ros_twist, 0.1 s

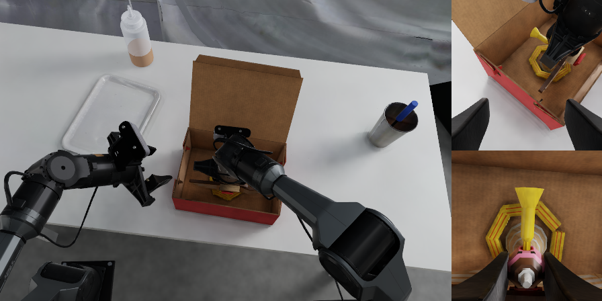R 290 11 75, 19 2 -98, 5 -100 -1, 28. L 247 162 184, 44 -55 -71, -78 -63 0, 67. Camera -2 14 851, 42 2 -91, 14 -99 5

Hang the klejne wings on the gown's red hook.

right_twist: {linear: {x: 0.001, y: 0.002, z: 0.009}, angular: {x: 0.00, y: 0.00, z: 0.00}}
right_gripper: {position: 0.000}
left_twist: {linear: {x: 0.000, y: 0.000, z: 0.000}, angular: {x: 0.00, y: 0.00, z: 0.00}}
left_gripper: {position: 0.067}
